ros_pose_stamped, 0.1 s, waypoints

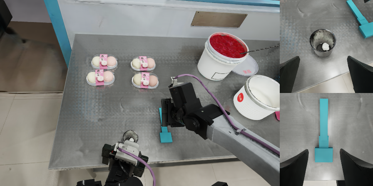R 294 -216 101, 57 0 -82, 0 -100 0, 56. L 183 -40 95, 90 -32 -29, -34 -94 -2, 86. Camera 15 -6 698, 56 -14 -82, -8 -99 11
right_pose: {position: {x: 0.2937, y: -0.2157, z: 0.1006}, orientation: {x: -0.954, y: -0.002, z: -0.299, w: 0.002}}
right_gripper: {position: 0.0562}
left_pose: {position: {x: 0.1835, y: -0.0402, z: 0.0946}, orientation: {x: 0.791, y: -0.145, z: 0.587, w: 0.096}}
left_gripper: {position: 0.0860}

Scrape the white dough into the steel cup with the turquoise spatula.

right_pose: {position: {x: 0.2928, y: -0.2160, z: 0.1006}, orientation: {x: -0.954, y: -0.001, z: -0.301, w: -0.002}}
left_pose: {position: {x: 0.1814, y: -0.0390, z: 0.0966}, orientation: {x: 0.792, y: -0.142, z: 0.585, w: 0.097}}
left_gripper: {position: 0.0870}
